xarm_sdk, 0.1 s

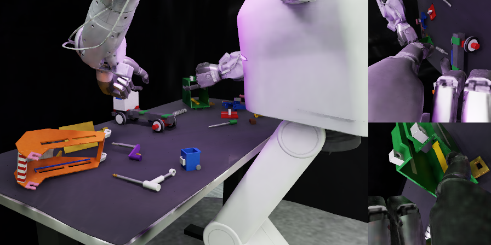R 542 -333 120, 76 -60 -25, -62 -78 -1, 91, tips -52 -42 201, -53 -150 200, -18 -75 99, 1 -78 91, 19 -87 80. L 433 158 183, -39 -81 -44, 74 1 -67, 21, tips -42 81 195, -40 109 195, -17 75 101, 3 76 93, 21 82 84. Camera -227 922 338, 54 -80 -26, -83 -56 0
right.set_servo_cartesian([542.3, -332.6, 120.3, -177.8, -75.2, -40.5])
right.set_gripper_position(827)
right.move_thumb(-52.4, -42.5, 201.4)
right.move_index(-53.2, -149.7, 199.9)
right.move_middle(-17.5, -74.8, 99.2)
right.move_ring(1.1, -78.5, 90.6)
right.move_little(19.3, -86.8, 80.1)
left.set_servo_cartesian([433.5, 158.2, 182.6, -123.3, 36.5, 132.9])
left.set_gripper_position(184)
left.move_thumb(-41.7, 81.0, 195.2)
left.move_index(-40.1, 108.7, 195.1)
left.move_middle(-16.6, 74.7, 100.7)
left.move_ring(2.8, 75.6, 92.7)
left.move_little(20.6, 82.5, 84.1)

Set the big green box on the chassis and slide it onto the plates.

right.set_servo_cartesian([541.9, -336.0, 120.5, -178.2, -75.2, -40.5])
right.set_gripper_position(845)
right.move_thumb(-52.2, -43.0, 201.5)
right.move_index(-52.8, -148.9, 200.0)
left.set_servo_cartesian([433.5, 158.1, 182.4, -123.4, 36.5, 132.9])
left.set_gripper_position(197)
left.move_thumb(-41.4, 81.6, 194.9)
left.move_index(-40.1, 108.6, 195.1)
